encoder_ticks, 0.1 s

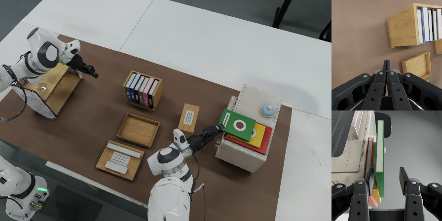R joints -5 -17 31 -154 -106 110 55, 516 -389 244, 79 -62 3, -2 2 100, 41. L joints -16 -2 9 -120 -38 128 23, 591 290 201, 21 -50 -84, -14 -87 48, 1. Camera 5 -341 1189, 46 19 -87, 38 -93 0
1995,1858,2401,292,843,3297,2678,41,1866,2023,2152,680,1610,3501,2314,1

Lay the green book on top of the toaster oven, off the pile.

1987,1887,2395,313,835,3305,2679,42,1866,2023,2152,680,1610,3501,2314,1
